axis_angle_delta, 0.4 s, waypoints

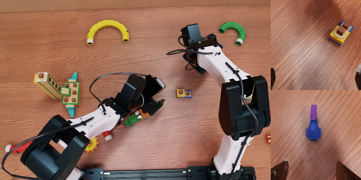R 435 -238 73, 31 -36 -88, -77 -63 -1, 55. L 306 -47 84, 44 -64 -63, -82 -57 0, 91. Camera 19 24 908, 34 1 -94, -2 -100 -1

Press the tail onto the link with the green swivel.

right position: 0.9 -0.8 -0.1; rotation: -0.93 -0.36 0.03 1.6; gripper: 5.3
left position: -0.1 -0.7 0.5; rotation: -0.63 0.25 -0.73 2.0; gripper: 9.2
